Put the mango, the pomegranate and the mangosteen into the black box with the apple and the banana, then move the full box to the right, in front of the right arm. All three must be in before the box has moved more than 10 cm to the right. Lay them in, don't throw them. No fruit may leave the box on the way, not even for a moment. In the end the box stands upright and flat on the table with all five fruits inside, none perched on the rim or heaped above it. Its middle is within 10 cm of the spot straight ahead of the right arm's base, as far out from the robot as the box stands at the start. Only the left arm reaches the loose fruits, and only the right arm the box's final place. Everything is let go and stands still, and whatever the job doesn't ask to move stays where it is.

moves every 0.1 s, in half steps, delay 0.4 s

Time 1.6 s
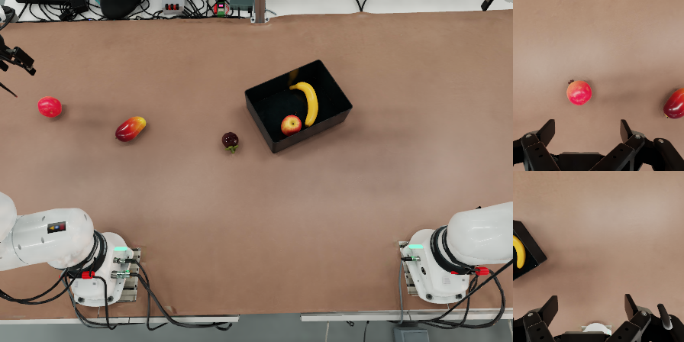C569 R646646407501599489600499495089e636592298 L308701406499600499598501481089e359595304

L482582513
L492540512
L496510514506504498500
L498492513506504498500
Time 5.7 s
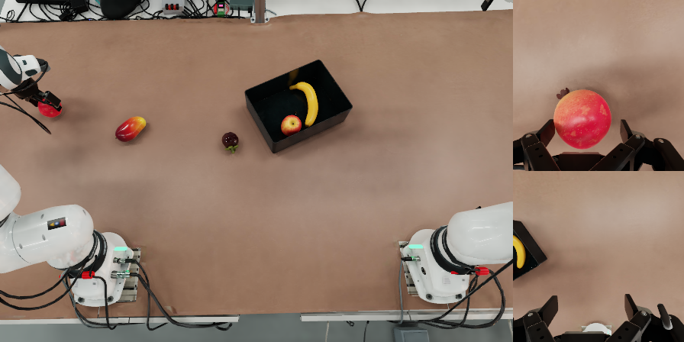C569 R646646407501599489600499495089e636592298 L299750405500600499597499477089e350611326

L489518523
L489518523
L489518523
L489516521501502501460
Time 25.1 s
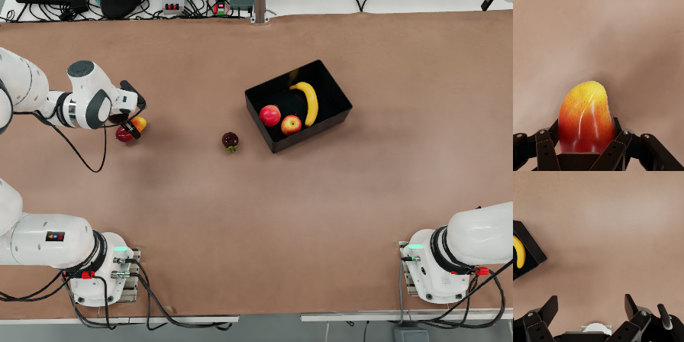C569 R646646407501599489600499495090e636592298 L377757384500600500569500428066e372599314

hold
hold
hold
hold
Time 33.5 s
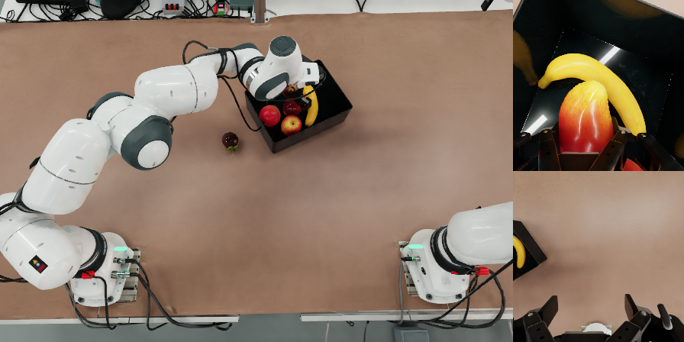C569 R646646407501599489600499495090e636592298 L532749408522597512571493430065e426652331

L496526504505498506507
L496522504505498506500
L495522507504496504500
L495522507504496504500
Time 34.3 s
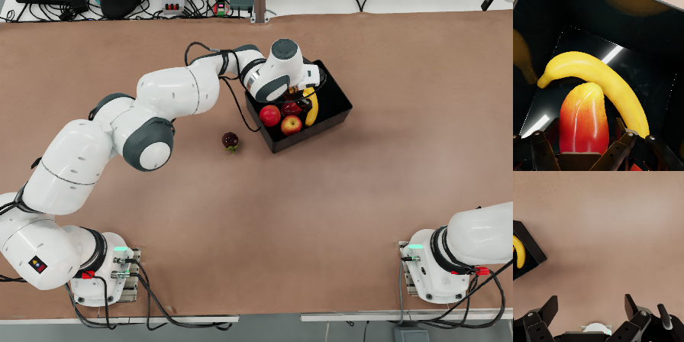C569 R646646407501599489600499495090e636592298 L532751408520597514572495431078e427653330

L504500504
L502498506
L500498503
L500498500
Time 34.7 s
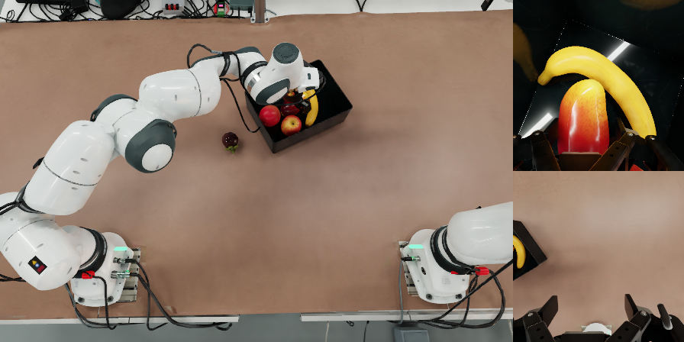C569 R646646407501599489600499495090e636592298 L531754408518597515573497431078e428654330

hold
hold
L499480499
L499458499
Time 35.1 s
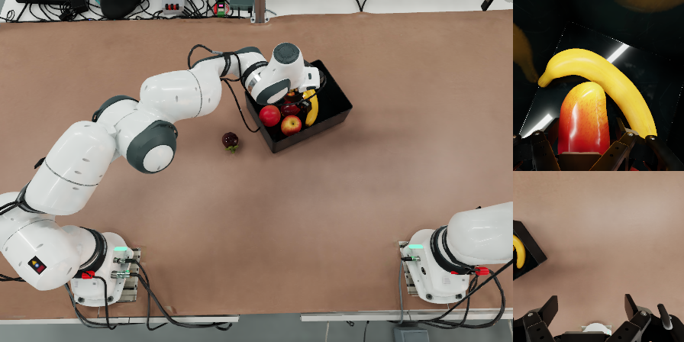C569 R646646407501599489600499495090e636592298 L532753409518597515573497432078e428654330

L497420497
L492386491
L473368476496500504500
L455364462493496507500
L423382437487492509512
L394400417482488510512
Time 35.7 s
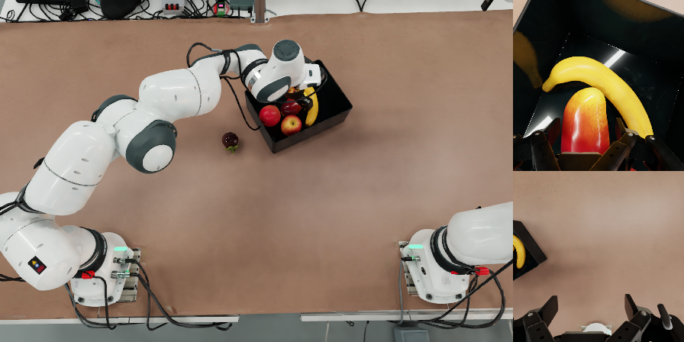C569 R646646407501599489600499495090e636592298 L533749411520597517573497432078e427652330

L360428397479484513511
L335446381477482513500
L318466368475478514500
L311478360475476514500
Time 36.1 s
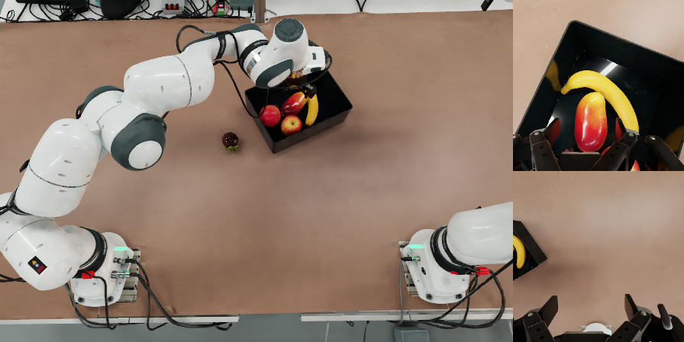C569 R646646407501599489600499495090e636592298 L530728410517597519575499434090e423638327

L310490356475476514500
L314498358477476513500
L318508362480478510500
L325516367484478509500
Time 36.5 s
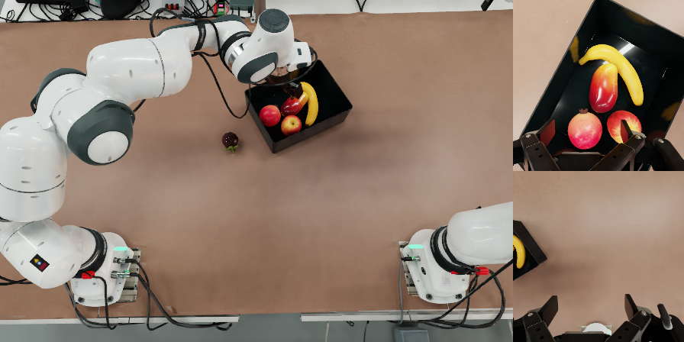C569 R646646407501599489600499495090e636592298 L511722400510599512582499443090e414620322

L347526382487484506500
L367536393490486504500
L403538415493492501500
L431540435494494500500
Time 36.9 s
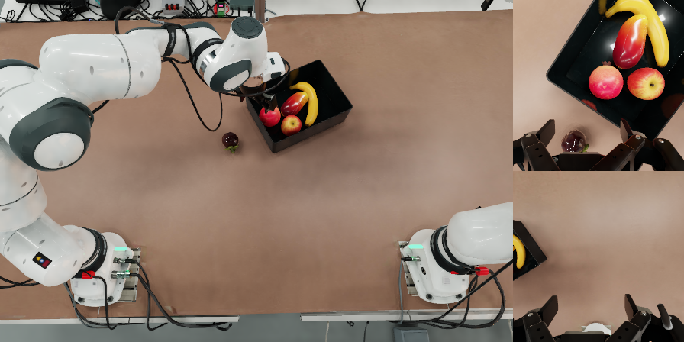C569 R646646407501599489600499495090e636592298 L491722387502600505587500451090e404608315

L456526451496496498500
L470512463496496498500
L476500470
L477494475
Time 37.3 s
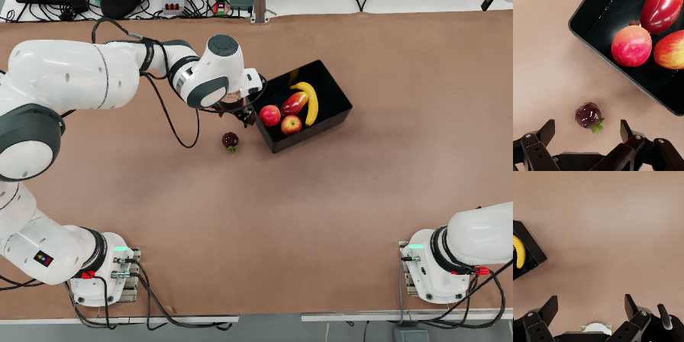C569 R646646407501599489600499495090e636592298 L474729376499600502590502456090e398601309

L477494475
L477494475
L480494475
L483494478
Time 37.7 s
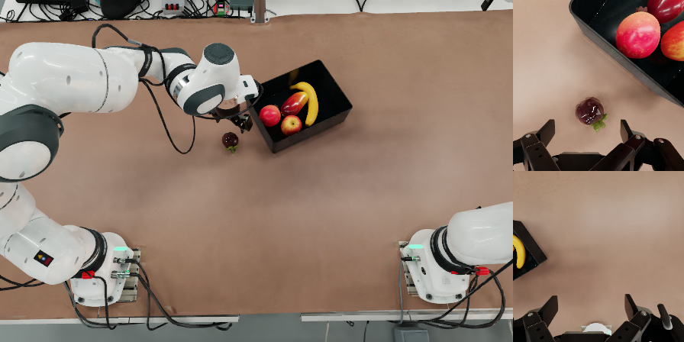C569 R646646407501599489600499495090e636592298 L473731375499600501590502457090e397600308

L488496484
L495498491
hold
L504504502
L505504503
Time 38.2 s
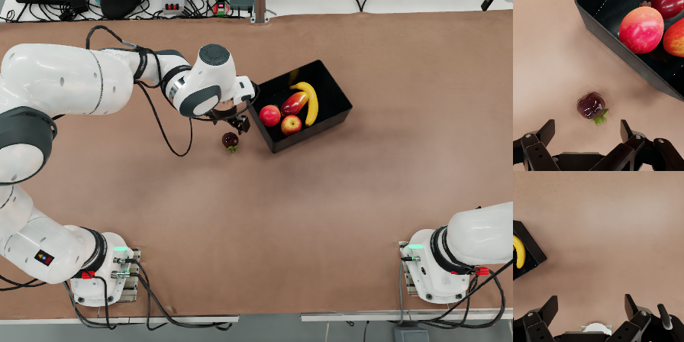C569 R646646407501599489600499495090e636592298 L471731372499600500591501458090e396599306

L504504504
L504504504
L504504504
L504504504
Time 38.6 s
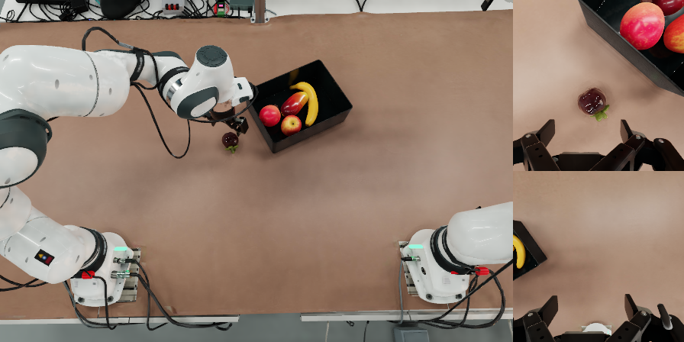C569 R646646407501599489600499495090e636592298 L470730371499600500591501458090e395598305

L504504504
L505504503
L505504503
L505504503
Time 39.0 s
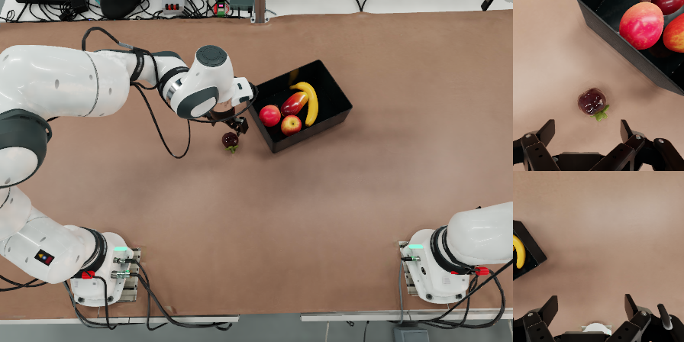C569 R646646407501599489600499495090e636592298 L470730371500600500591501458090e395598305

L505504503
L504502504
L504500504
L503500503
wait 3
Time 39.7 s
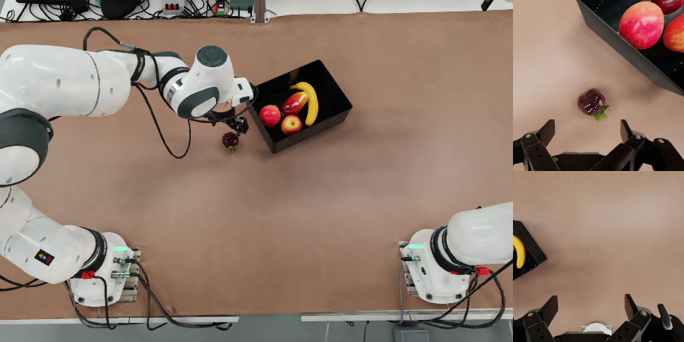C569 R646646407501599489600499495090e636592298 L470731371500600500591500458090e395599306

hold
L499518501500484500500
L501536504500466500500
L502558506500446500500
L502574506500432500500
L504592504501446501500
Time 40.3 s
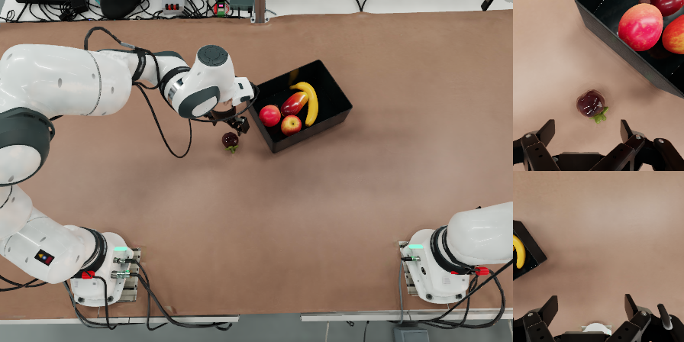C569 R646646407501599489600499495090e636592298 L471731371500600500591500458090e396599307

L504600502501466501500
L506594500503484503500
L505584503504492502500
L504564507505494503500
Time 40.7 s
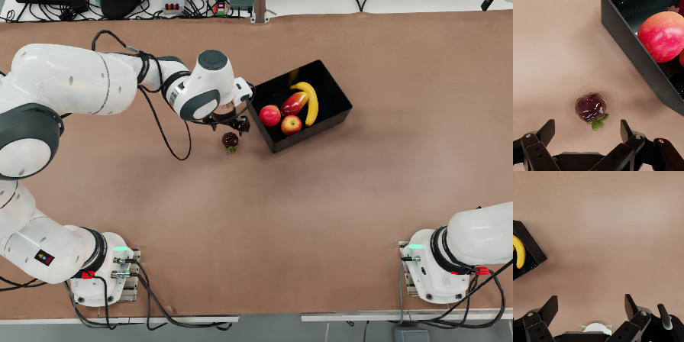C569 R646646407501599489600499495090e636592298 L470738372501600499598499480090e398602310

L502546509505496503500
L500524508507496505500
L500508508507498505500
L500500508508498503500
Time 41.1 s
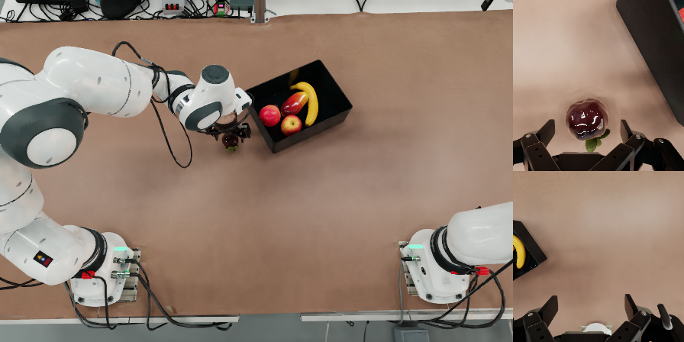C569 R646646407501599489600499495090e636592298 L471753371502600497599498489090e402608316

L500496506508498503500
L498498504507498505500
L497498503507498505500
L497498503505496503460
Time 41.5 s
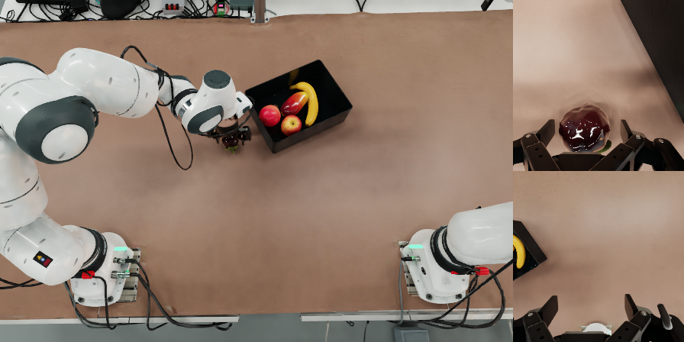C569 R646646407501599489600499495090e636592298 L471756372502600497599498490090e404610318

L499498501504498502460
L497498500501498501460
L496498501500500500460
L494498500500500500460
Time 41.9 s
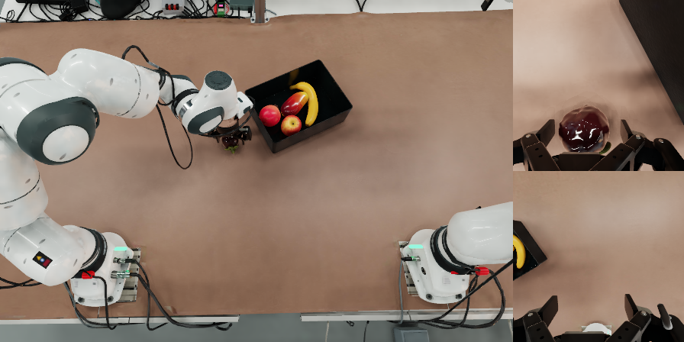C569 R646646407501599489600499495090e636592298 L471756372501600499599499490089e404610318

L496498498500500500460
L497498497500500500460
L497498497
L497498497
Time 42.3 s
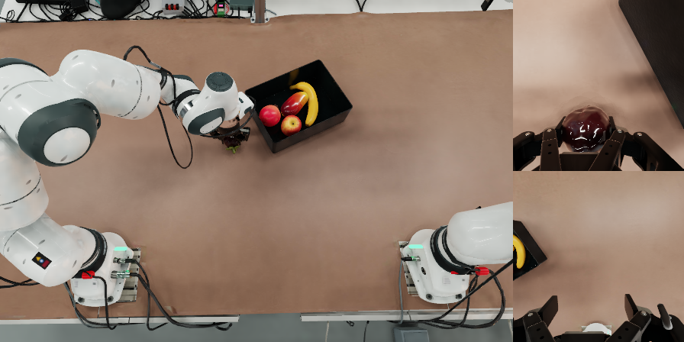C569 R646646407501599489600499495090e636592298 L471756373500600500600500491059e405610317

L497498497
L497498497
L497480497
L497460497
L497420497
L495386494
L499358493
L505342490
L516358494
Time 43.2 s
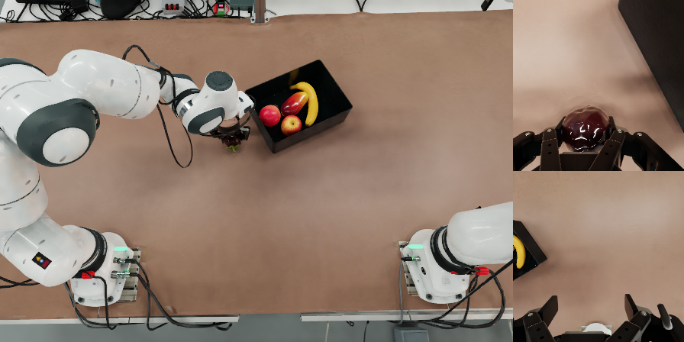C569 R646646407501599489600499495090e636592298 L472755373500600501600500491059e404609316

L528378499493502498490
L541420507492502497490
L550454511492504497490
L543482510489504497490
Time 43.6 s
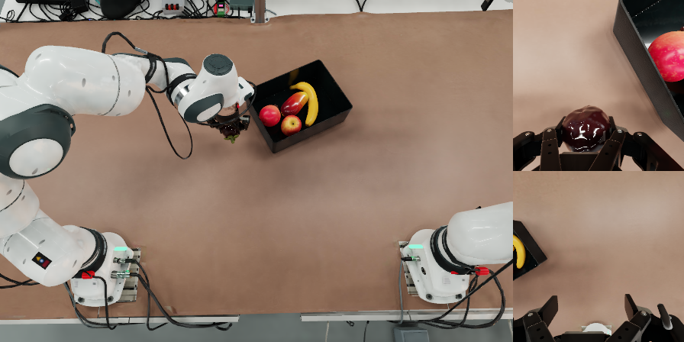C569 R646646407501599489600499495090e636592298 L472736375499600503600501492059e400602309

L532498503489504497490
L527508500489502497490
L524510497489502497490
L524508497489502497490
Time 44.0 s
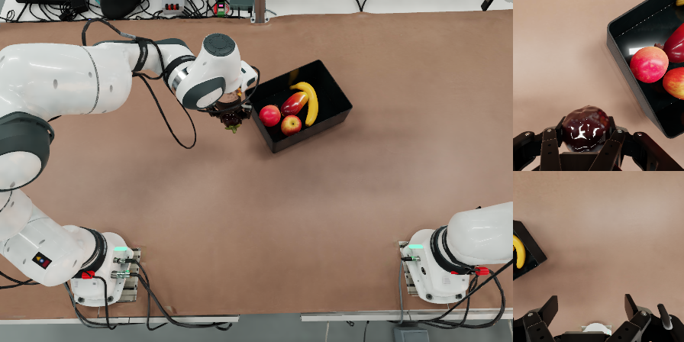C569 R646646407501599489600499495090e636592298 L475722376499600505600502492059e396598304

L524506497489502497490
L521504500492504497490
L513504502495504497490
L505504503
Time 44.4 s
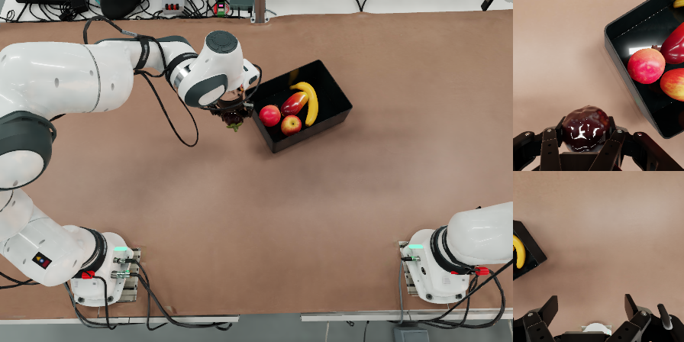C569 R646646407501599489600499495090e636592298 L476722376499600503600502492059e397599305

hold
L496498498
L497496497
L499496496
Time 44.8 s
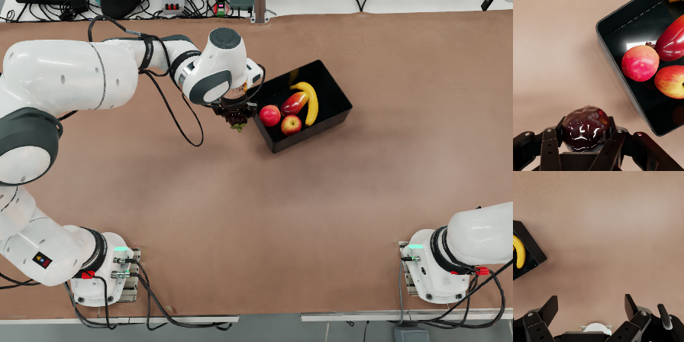C569 R646646407501599489600499495090e636592298 L479723376500600500600500491059e398600307

L497496497
L497496497
L496496498
L496496498
L496496498
L496496498
L496496498
L496496498
L495498497
L495500497
L495500497
L495502497
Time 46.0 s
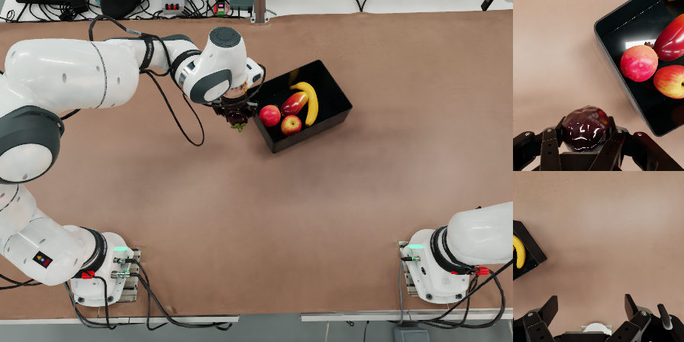C569 R646646407501599489600499495090e636592298 L479723377501600499600499490059e398601308

L495502497
L496502498
hold
hold
hold
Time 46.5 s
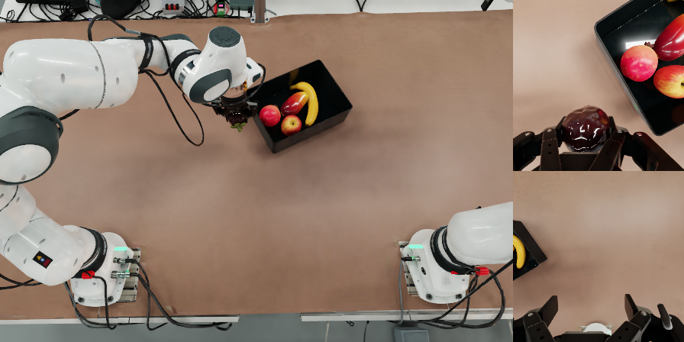C569 R646646407501599489600499495090e636592298 L479723376500600499600500490059e398601307

hold
L517498519501496499490
L532494536501492499490
L563488570503482497490
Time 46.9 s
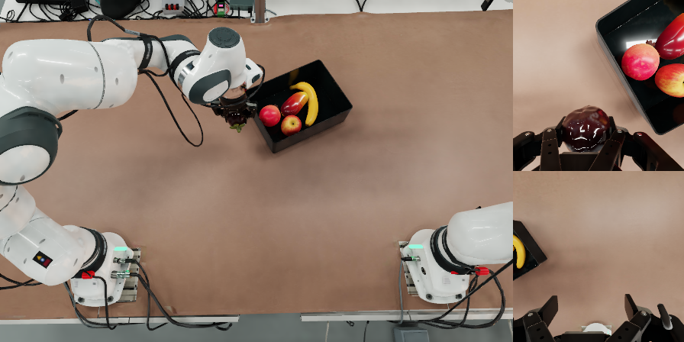C569 R646646407501599489600499495090e636592298 L478723376500600499600500490059e398600307

L590486602504474496490
L616492627503462495490
L633504644503456495490
L639526647503454495490
L635544645503454495490
L620572629503460497490
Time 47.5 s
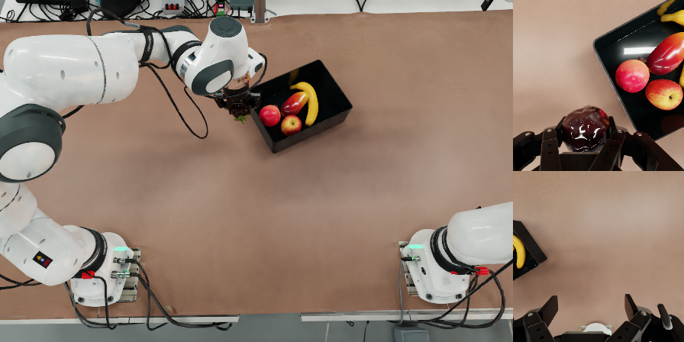C569 R646646407501599489600499495090e636592298 L483718384503600502600497499059e400603310

L604592614503466497490
L583620590503474500490
L567640572504482502490
L547646552503488503490
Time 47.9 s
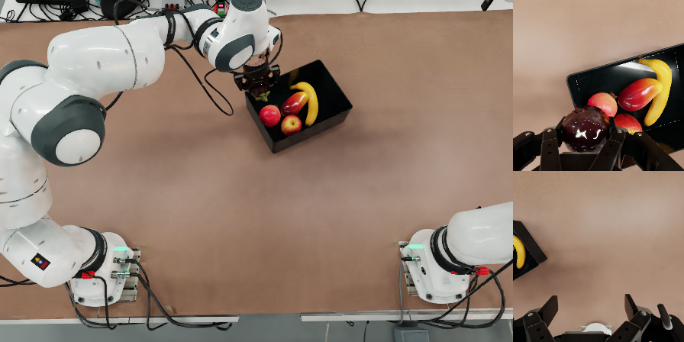C569 R646646407501599489600499495090e636592298 L501717404508600505597491523059e411618321

L533644537503492503490
L527626530504494502490
L520610525505496503490
L517584522507496502490
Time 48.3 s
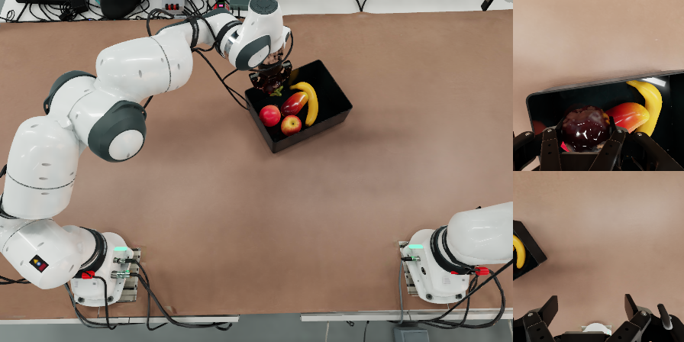C569 R646646407501599489600499495090e636592298 L509731412509599505594490531059e419633328

L517566519507496502490
L516546518507496502490
L513534515505496503490
L513534512505498503490
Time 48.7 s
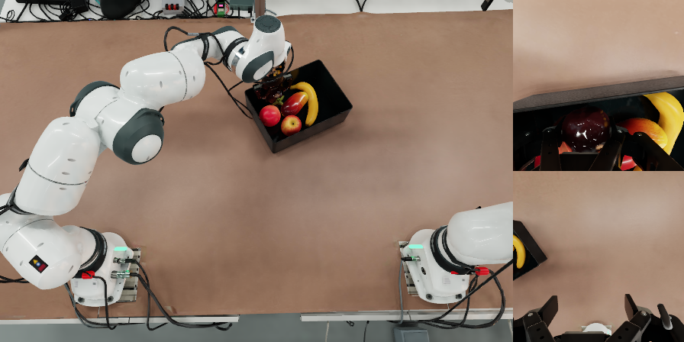C569 R646646407501599489600499495090e636592298 L511748414509600504594491533059e422645332

L512534511505498503490
L509534508505498503514
L505534503505498503512
L505532503505498503512
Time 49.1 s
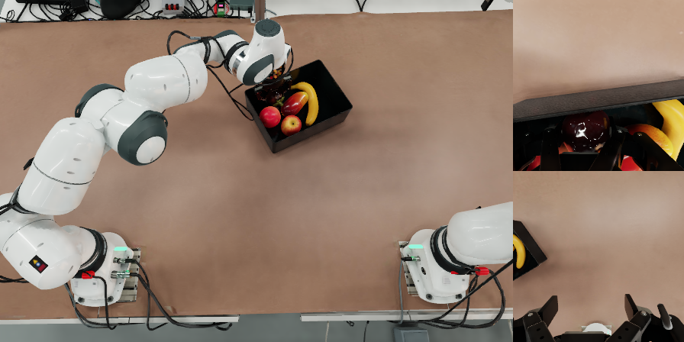C569 R646646407501599489600499495090e636592298 L511750415509599505594490533059e423648332

L505532503505498503505
L504524507505498503500
L501518510505496503500
L499514511505496503500
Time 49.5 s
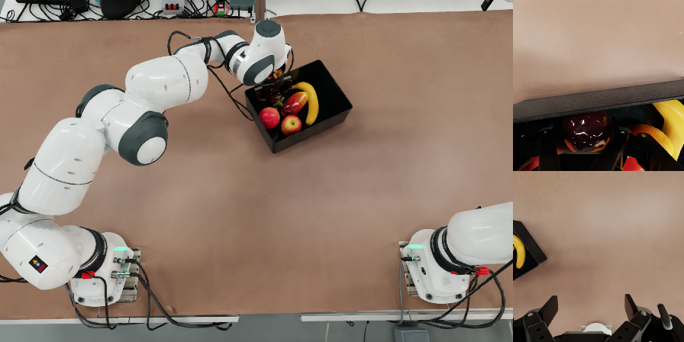C569 R646646407501599489600499495090e636592298 L512751415509599505594490533068e423648332

L499514511505498503500
L502514509
L505510506
L505506506
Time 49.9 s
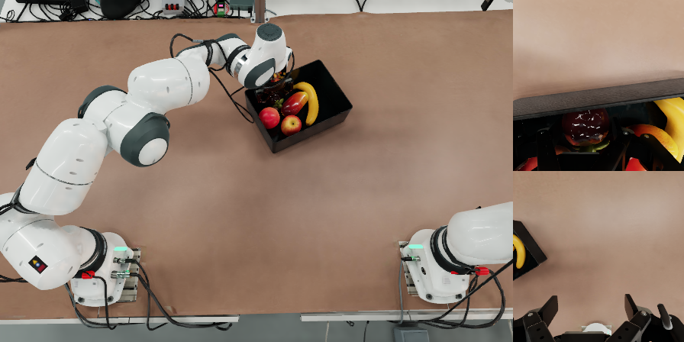C569 R646646407501599489600499495090e636592298 L512753415508600506594490533070e424649332

L504502504
L501498504
hold
hold
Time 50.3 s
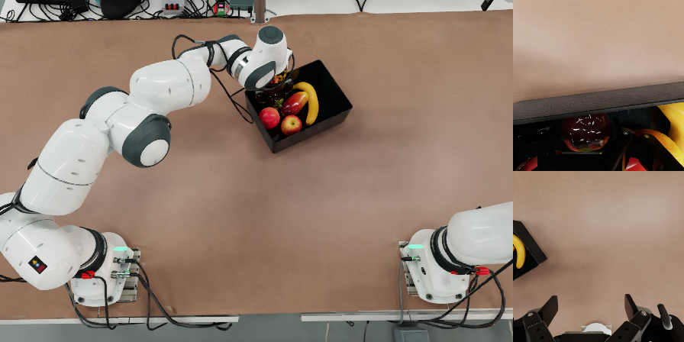C569 R646646407501599489600499495090e636592298 L512754415507599507594491534070e424650332

hold
L497500497
L497500497
L497500497
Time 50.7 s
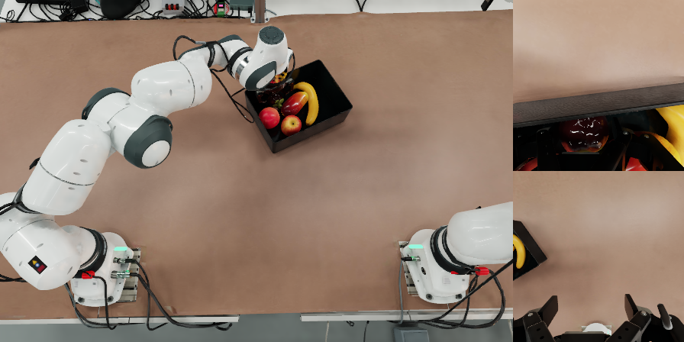C569 R646646407501599489600499495090e636592298 L513754416507599508594490534070e425651332

L497500497
L497500497
L497500497
L497500497
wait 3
R480512505500498500460 L499478499
R461524508500496500460 L499456499
R420550515501490501460 L499412499
R385574522503486503461 L499372496
R358594527504482504477 L493342493
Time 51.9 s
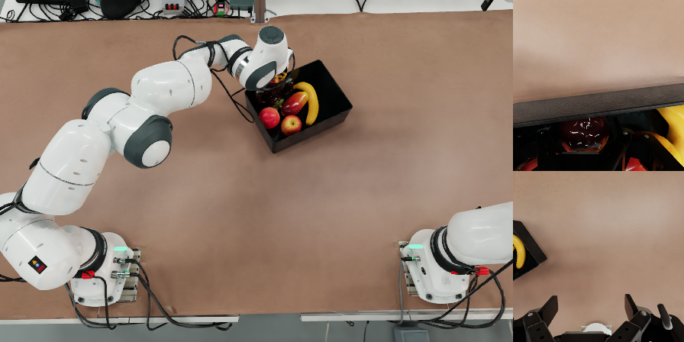C569 R646646407501599489600499495088e636592298 L512754416507599508594491534070e425651332

R344604526505480506483 L491328487
R343610525504476507500 L470340473
R344610524505474509500 L451358460494500500500
R350612524504474510500 L417386440491500502500
